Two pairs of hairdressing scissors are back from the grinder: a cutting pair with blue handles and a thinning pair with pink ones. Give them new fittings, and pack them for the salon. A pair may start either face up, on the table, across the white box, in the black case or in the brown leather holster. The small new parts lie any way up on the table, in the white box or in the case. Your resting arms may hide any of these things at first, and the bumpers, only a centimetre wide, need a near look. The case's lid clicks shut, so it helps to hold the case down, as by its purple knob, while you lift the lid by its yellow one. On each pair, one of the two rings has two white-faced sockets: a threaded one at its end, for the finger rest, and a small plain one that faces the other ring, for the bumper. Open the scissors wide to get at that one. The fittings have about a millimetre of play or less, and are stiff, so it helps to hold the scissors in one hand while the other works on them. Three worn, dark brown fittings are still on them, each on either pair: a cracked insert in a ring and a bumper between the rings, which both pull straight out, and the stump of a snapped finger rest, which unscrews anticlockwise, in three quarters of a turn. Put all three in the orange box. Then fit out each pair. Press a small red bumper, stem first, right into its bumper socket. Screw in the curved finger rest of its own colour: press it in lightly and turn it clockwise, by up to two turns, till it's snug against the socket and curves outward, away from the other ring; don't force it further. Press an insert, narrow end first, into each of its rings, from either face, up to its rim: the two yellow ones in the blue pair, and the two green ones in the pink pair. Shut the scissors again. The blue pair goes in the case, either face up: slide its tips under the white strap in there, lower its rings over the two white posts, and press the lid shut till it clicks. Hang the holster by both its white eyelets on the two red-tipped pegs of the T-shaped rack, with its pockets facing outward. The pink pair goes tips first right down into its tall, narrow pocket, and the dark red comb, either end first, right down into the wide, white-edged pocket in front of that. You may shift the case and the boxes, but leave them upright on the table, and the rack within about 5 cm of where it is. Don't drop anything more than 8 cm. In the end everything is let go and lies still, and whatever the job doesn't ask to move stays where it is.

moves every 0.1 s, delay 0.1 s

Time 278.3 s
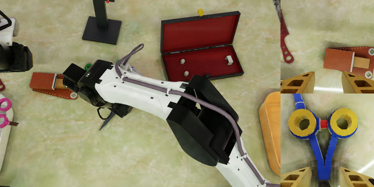C565 R494674326526591533582498442033 L426643338498591541600498508032

hold
R498499500
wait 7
R499499502
R499499504
R499499503
R499499503
R500499502
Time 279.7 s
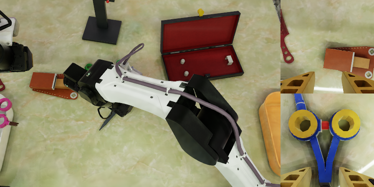C565 R494674326526591533582498443033 L426643338498591541600498508032

hold
hold
R500499501500500501466
R500499501500500501466
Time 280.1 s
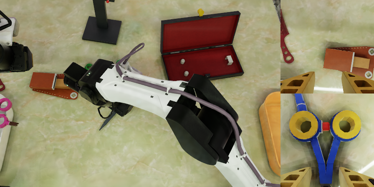C565 R495674327526591533582498443025 L426643338498591541600498508032

R499499500500500501484
R499499500500500500484
R499499500500500500484
hold
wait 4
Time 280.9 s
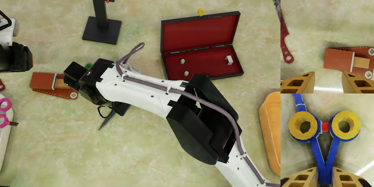C565 R494674327525591533582498443016 L426643338498591541600498508032

hold
hold
R502500499
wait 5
R502479499
R502459500
R504444501500497500490
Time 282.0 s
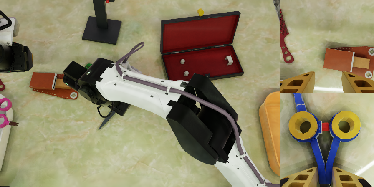C565 R494673327525591533582498443016 L426643338498591541600498508032

R507437501500495500490
R517430502500487499490
R523420505501482500490
R526417509502476502490
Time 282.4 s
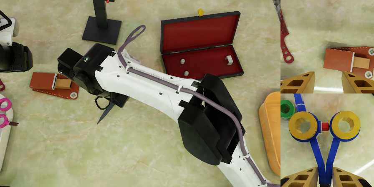C565 R494660329523591534586497448016 L426643338498591541600498508032

R526420511503472503490
R526440510502468502490
R527461509501464501490
R524479511502461502490
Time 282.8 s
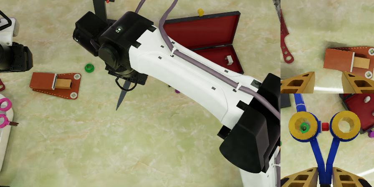C565 R503639333513591540595499470016 L426643338498591541600498508032

R517485517504458505490
R511484520506457509490
R505480523508457511490
R503479523509456512490
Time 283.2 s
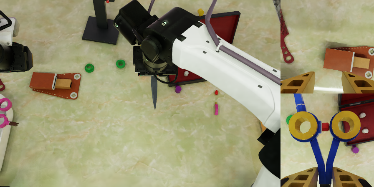C565 R517639336500593536600496508016 L426643338498591541600498508032

R503479523510456512490
R504479521510455513490
R504478521511455513490
R503477520511454513490
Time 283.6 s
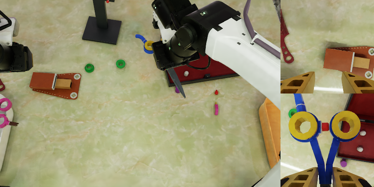C565 R525640342484593532591502542016 L426643338498591541600498508032

R503477518512454513490
R502477517511454513490
R502478517511455513490
R502481517509455512490
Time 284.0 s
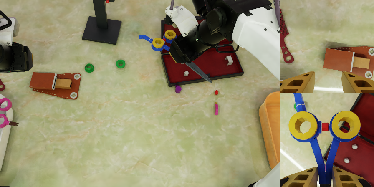C565 R532638347469591527572505569016 L426643338498591541600498508032

R505488513507455511490
R507494508505456510490
R508497505504456510490
R508505503504457510490
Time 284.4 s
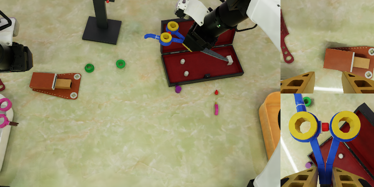C565 R539637355457589516542504591016 L426643338498591541600498508032

R507513502503458511490
R507534499502461511490
R507550499501464511490
R504550497501470511490
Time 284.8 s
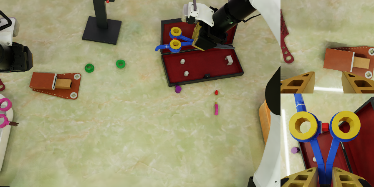C565 R546649359452588498503504600016 L426643338498591541600498508032

R501542499502475511490
R495517500504483511490
R490499500504490511490
R488489501504495510490
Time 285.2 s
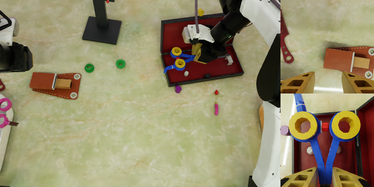C565 R550663358453587487483505598016 L426643338498591541600498508032

R488487501502497510490
R488488501502499509490
R488488500501499509490
R490491498499500508490
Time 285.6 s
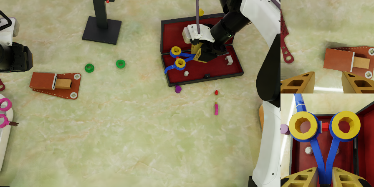C565 R549662359451586488480502598016 L426643338498591541600498508032

R492492498499500507490
R494493498499501505490
R497496498499501503490
R499498498
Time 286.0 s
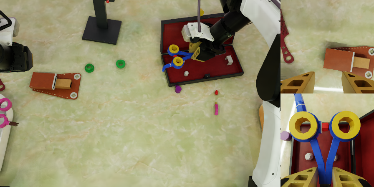C565 R547660359446583488480501598016 L426643338498591541600498508032

R500499498
R501499498
R502499498
R501499499
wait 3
R503505497
R505510495500501500490
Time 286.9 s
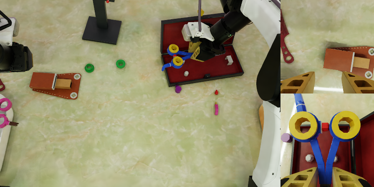C565 R546660358445583487480502598016 L426643338498591541600498508032

R506512495
R505505502505501500490
R503501509508501501490
R501499511509500501490
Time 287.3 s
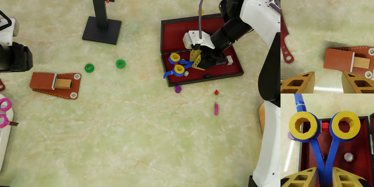C565 R548665354445582483482509598016 L426643338498591541600498508032

R500501511509500501490
R500501511508500501490
R499501510507500501490
R499502511507500501490
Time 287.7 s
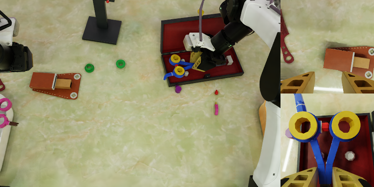C565 R549667354445582484482508598016 L426643338498591541600498508032

R499502511507500501490
R499501510507500501490
R499499510506500501490
R499498509506500501490
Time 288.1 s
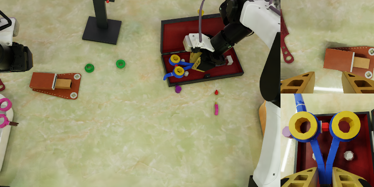C565 R549668354445582485482506598016 L426643338498591541600498508032

R500497509506500501490
R500497509506500501490
R499497508505500500490
R499496506504500500490
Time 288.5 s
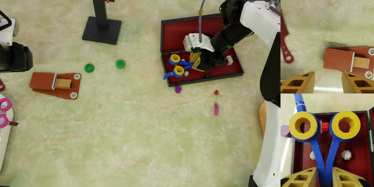C565 R549668355445582487482504598016 L426643338498591541600498508032

R499496504
R499498502
hold
hold
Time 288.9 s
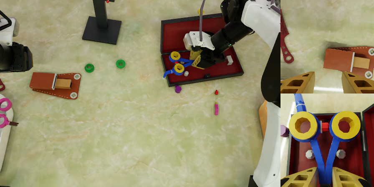C565 R549667357445583489482501598016 L426643338498591541600498508032

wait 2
R501502500
R502503501
R507503502
R511503503
R514503503
R515503503
R513503502
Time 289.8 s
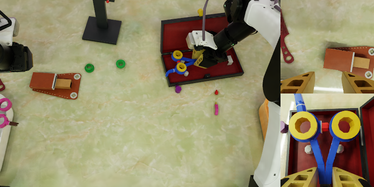C565 R551667358444583491483500599016 L426643338498591541600498508032

R511504501
R511504500497498500490
R512507498496498500490
R511509496495499500490
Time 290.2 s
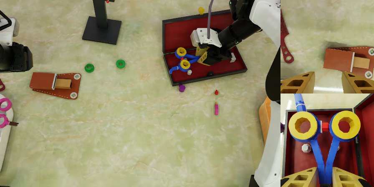C565 R554665359444583493483496598016 L426643338498591541600498508032

R508511495494499499490
R505511495494499499490
R503511495494498499490
R503510496495499499490
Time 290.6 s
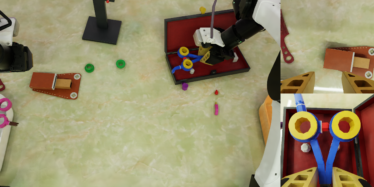C565 R555665359444582493483496599016 L426643338498591541600498508032

R503510496495499499490
R503509495495499499490
R503506496497499499490
R503503497
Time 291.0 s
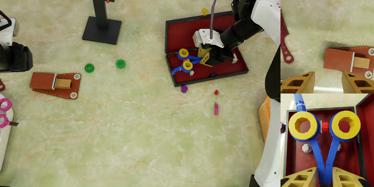C565 R555667359444582491482499598016 L426643338498591541600498508032

R502504497
R502504498
R501504498
R501504498
R501503498
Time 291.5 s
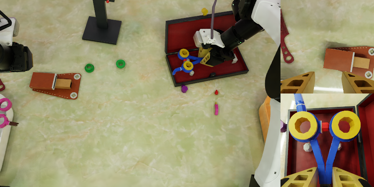C565 R556667359444582490482500598016 L426643338498591541600498508032

R501503498
R500503498
R500503498
R500502499
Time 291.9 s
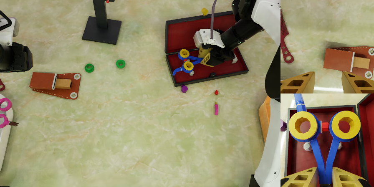C565 R556667359444583490482500598016 L426643338498591541600498508032

R500502499
hold
hold
hold
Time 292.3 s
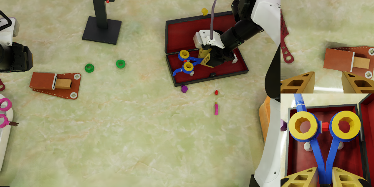C565 R556668358445583489482501598016 L426643338498591541600498508032

hold
R499502500500499499490
R499504499500498498490
R498506498501497497490
R498507498501496497490
R498505500502497498490
R497502503503497499490
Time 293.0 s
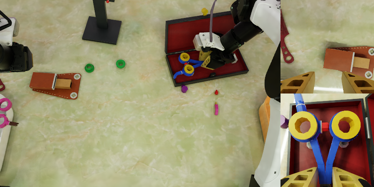C565 R557669357447584487481503598016 L426643338498591541600498508032

R496501503503497499490
R496501503503498499490
R495501503503498500490
R495500504503498500490
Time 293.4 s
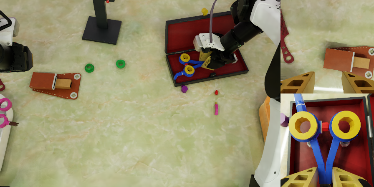C565 R557670357447584487480503598016 L426643338498591541600498508032

R495500504503498500490
R496499504503499501490
R497499504
R499499503
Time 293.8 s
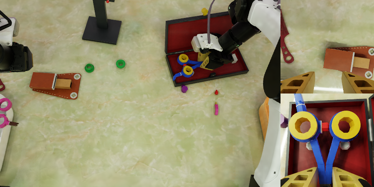C565 R556670357448584487479502598016 L426643338498591541600498508032

R500499503
R500498503
R500498503
R500498503
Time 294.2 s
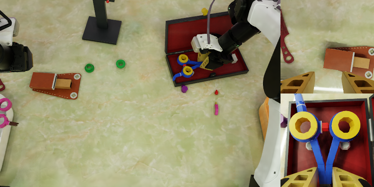C565 R556670357448584487479502598016 L426643338498591541600498508032

R500498503
R500498502
R500498501
R500498500
